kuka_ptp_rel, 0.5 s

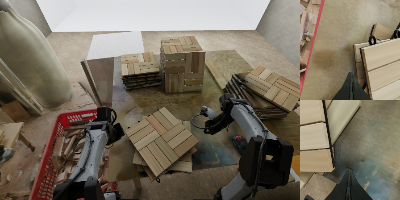R joints -8 98 80 -69 -20 -37, 323 -220 135, 9 33 -94, 50 -83 -24, 0. L joints 7 76 57 -49 10 -22, 296 238 137, 39 -12 -91, 40 -87 29, 0. Camera -69 63 825, 66 1 -75, 1 -100 -1

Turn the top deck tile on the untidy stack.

R: PTP_REL {A1 0.22, A2 0.35, A3 -0.37, A4 0.83, A5 0.03, A6 -0.32}
L: PTP_REL {A1 -0.12, A2 0.27, A3 -0.63, A4 0.90, A5 0.09, A6 -0.33}
